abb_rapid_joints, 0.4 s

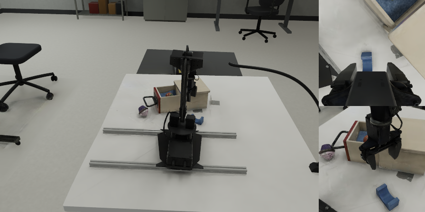R joints -5 -12 40 -3 62 -70, 216 -30 118, -1 -4 -100, 91 -41 1, 50. Camera -868 -6 725, 85 9 -52, 11 -99 0
MoveAbsJ [-5.3,-12.4,39.7,-3.3,62.4,-70.0], vmax, fine, tool0;
g_MoveTo 50.5;

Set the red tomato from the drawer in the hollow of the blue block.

MoveAbsJ [9.6,-4.6,26.3,-6.0,68.7,-56.4], vmax, fine, tool0;
g_MoveTo 51.6;
